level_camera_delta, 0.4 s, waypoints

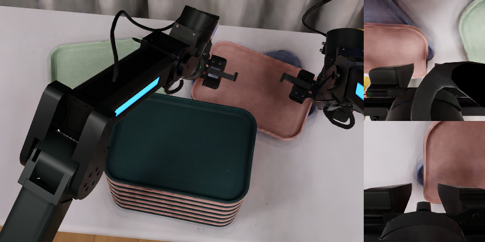R 287 844 463, 5 94 35, -91 -10 40, 39. L 66 846 536, 28 85 45, -91 9 40, 39. Camera 898, 3 90 44, 100 -3 0

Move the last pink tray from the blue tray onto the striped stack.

R499522502500500500501 L499522501499501499501
